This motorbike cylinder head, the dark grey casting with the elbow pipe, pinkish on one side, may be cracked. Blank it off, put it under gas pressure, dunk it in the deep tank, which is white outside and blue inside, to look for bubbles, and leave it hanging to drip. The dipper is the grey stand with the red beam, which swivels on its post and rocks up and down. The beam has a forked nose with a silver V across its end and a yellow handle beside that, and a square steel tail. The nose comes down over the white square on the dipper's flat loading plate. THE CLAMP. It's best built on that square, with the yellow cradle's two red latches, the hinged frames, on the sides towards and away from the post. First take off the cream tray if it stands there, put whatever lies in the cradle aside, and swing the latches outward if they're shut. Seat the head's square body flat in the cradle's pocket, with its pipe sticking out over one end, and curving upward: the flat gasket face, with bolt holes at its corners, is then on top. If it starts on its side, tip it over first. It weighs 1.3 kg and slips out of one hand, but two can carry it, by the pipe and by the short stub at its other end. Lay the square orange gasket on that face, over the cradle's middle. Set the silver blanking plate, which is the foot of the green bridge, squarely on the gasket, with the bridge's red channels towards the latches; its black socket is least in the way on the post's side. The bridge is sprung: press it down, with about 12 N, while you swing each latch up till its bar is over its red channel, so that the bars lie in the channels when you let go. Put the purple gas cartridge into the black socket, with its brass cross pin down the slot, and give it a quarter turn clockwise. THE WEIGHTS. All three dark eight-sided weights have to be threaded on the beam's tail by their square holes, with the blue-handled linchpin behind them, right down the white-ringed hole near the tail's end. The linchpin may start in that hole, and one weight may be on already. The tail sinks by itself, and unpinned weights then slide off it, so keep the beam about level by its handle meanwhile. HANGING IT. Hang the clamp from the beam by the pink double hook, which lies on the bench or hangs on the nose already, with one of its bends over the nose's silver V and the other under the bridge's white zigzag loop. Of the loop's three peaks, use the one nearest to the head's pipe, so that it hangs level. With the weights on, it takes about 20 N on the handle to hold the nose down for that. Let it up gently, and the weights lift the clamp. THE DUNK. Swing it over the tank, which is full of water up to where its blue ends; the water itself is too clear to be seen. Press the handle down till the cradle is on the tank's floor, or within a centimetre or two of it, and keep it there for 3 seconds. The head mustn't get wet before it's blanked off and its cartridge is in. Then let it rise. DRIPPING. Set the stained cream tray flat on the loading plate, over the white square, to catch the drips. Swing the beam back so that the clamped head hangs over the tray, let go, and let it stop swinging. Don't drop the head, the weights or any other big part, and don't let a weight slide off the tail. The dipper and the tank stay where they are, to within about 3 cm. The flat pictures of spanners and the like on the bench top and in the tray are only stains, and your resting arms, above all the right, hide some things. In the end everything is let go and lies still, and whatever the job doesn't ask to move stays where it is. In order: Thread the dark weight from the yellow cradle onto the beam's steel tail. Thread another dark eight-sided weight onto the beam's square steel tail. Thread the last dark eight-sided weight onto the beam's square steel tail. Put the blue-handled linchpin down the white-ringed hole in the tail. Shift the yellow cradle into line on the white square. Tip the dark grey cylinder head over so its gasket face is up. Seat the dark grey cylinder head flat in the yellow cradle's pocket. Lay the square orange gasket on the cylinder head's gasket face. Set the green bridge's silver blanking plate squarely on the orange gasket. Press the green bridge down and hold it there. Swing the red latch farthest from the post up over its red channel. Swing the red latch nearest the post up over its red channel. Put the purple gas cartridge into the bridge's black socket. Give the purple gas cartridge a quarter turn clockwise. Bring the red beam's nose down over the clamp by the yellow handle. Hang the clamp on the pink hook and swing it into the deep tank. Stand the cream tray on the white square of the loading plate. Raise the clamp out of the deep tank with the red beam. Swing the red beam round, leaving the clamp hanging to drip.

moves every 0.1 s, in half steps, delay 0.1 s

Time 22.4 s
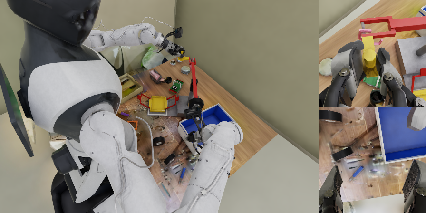C554 R534680333483588544594501533092e502611240 L535663465587545480480496402016e403635458

R467552464507484503500 L495510507
R461552469507484503500 L495510507
R460552471507484505500e491480493 L495510507
R456554474505482505500 L495510507
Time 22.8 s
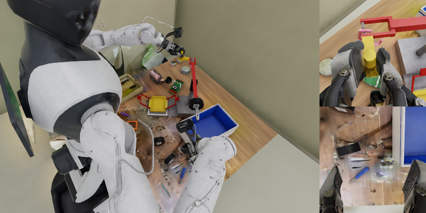C554 R526691326476585547589500546092e497613237 L535663465587545480480496402016e403635458

R452558473503482506500 L495510507
R454552478505484505500 L495510507
R474532488503492504500 L495510507
R480526491502494502500 L495510507
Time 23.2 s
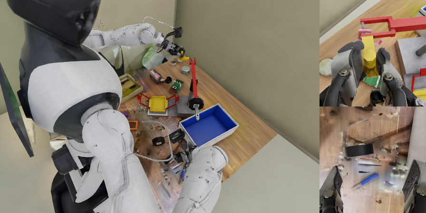C554 R518701321468583546583501556092e497610236 L535663465587545480480496402016e403635458

R481524493504492499500 L495510507
R476526489502492502500 L495510507
R483520492502494502500 L495510507
R487516496502494502500 L495510507
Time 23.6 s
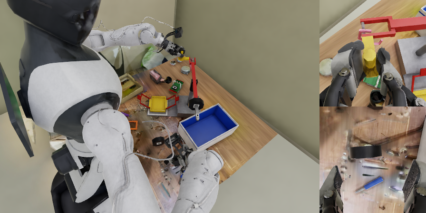C554 R515705319466582546580500560092e498610237 L535663465587545480480496402016e403635458

R490512497e511492507 L495510507
R492512497502496502500 L495510507
R489512495 L495510507
R491512495500496500500 L495510507
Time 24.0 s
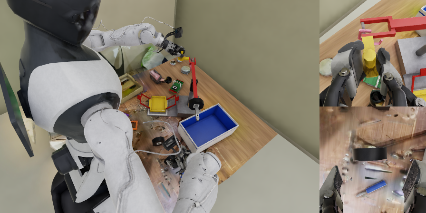C554 R513708319464581545578500562092e499609237 L535663465587545480480496402016e403635458

R492510497 L495510507
R496506501 L495510507
R498500500 L495510507
L495510507
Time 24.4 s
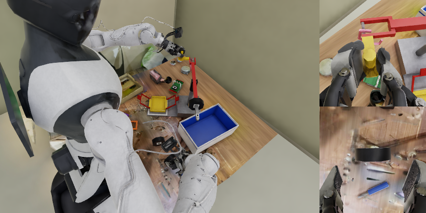C554 R512709318463582545577500564092e500610238 L535663465587545480480496402016e403635458

L495510507
L495510507
L495510507
L495510507
L495510507
R497528507 L495510507
R491550509502498500500 L495510507
R488544502 L495510507
R490538499 L495510507
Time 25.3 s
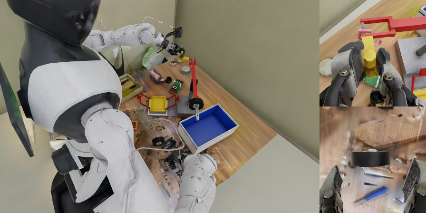C554 R510715320463581545577499564092e503611240 L535663465587545480480496402016e403635458

R494536503 L495510507
R492536501 L495510507
R494528501 L495510507
R494522501 L495510507
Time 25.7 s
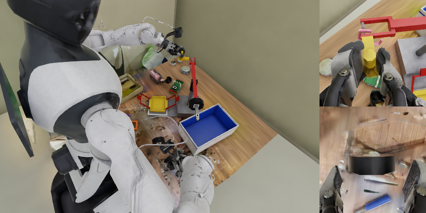C554 R510721320463581546577499564092e507612243 L535663465587545480480496402016e403635458

R496518501 L495510507
R496518501 L495510507
R496518501 L495510507
R496516501 L495510507
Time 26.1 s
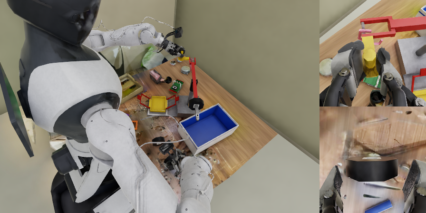C554 R509724321463581545577499564092e509613245 L535663465587545480480496402016e403635458

R498516500 L495510507
R498512500 L495510507
R498506498498500502460 L495510507
R500502498498500502460 L495510507
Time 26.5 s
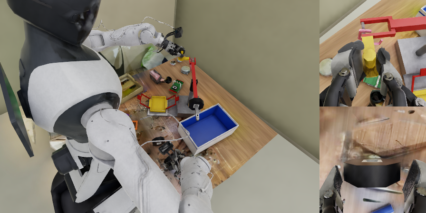C554 R509727321463581545577499564087e510614247 L535663465587545480480496402016e403635458

R502502498500500500460 L495510507
R502502500500500498460 L495510507
R502502500500500500460 L495510507
R502502500500500500460 L495510507
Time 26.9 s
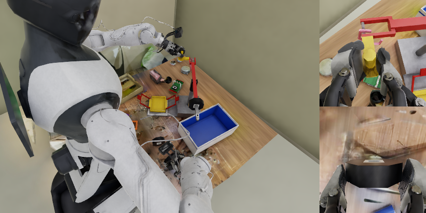C554 R508727321462581545577500564079e511614247 L535663465587545480480496402016e403635458

L495510507
L495510507
L495510507
L495510507
L495510507
L495510507
L495510507
L495510507
R504472501 L495510507
R507440505500504500490 L495510507
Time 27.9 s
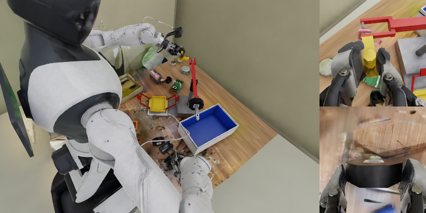C554 R508726321462581544576500565079e510613246 L535663465587545480480496402016e403635458

R528408524504518499490 L495510507
R548394540504530497490 L495510507
R558390540501536496490 L495510507
R559392542501538496490 L495510507
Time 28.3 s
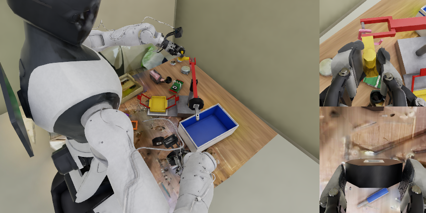C554 R514710323469582548585502552079e502610239 L535663465587545480480496402016e403635458

R560392540501538496490 L495510507
R560392540501538496490 L495510507
R560392540501536496490e489486493 L495510507
R558392540501536496490e498486498 L495510507
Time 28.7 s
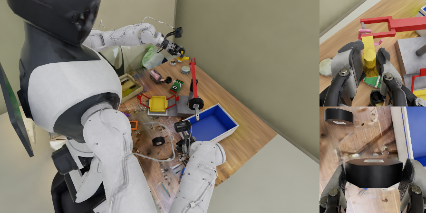C554 R527688331486583554598502522079e495609235 L535663465587545480480496402016e403635458

R557396534499536496490 L495510507
R555396534499536496490 L495510507
R540424537501524496490 L495510507
R519456534503508495490 L495510507
